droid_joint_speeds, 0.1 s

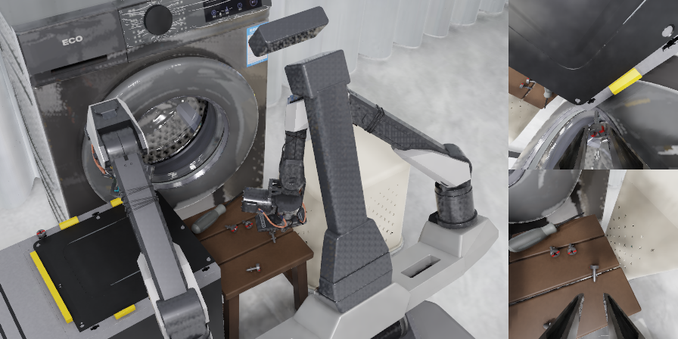R joints 58 136 -63 -3 -41 72, 233 -47 330, 35 -14 -93, -36 -93 0, 19. L joints -11 118 -80 0 -16 -148, 487 195 447, 41 -40 -82, 70 71 1, 16. Camera -581 575 1467, 61 -42 -67, -56 -83 0

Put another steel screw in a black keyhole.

[-0.07, 0.05, -0.01, -0.09, 0.03, -0.10, 0.78, -0.01, 0.03, 0.03, -0.07, 0.01, -0.01, 1.00]
